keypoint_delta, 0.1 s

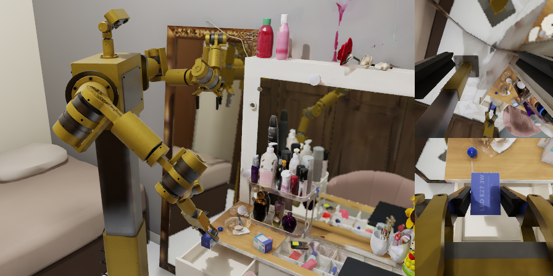R 14 937 1340, 33 82 46, 82 0 -58, 46. L 1 547 1937, -1 100 1, 100 1 -10, 91. Camera 1104, 0 34 94, 100 0 0

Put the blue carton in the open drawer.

R499501494502502494495502499 L500500500
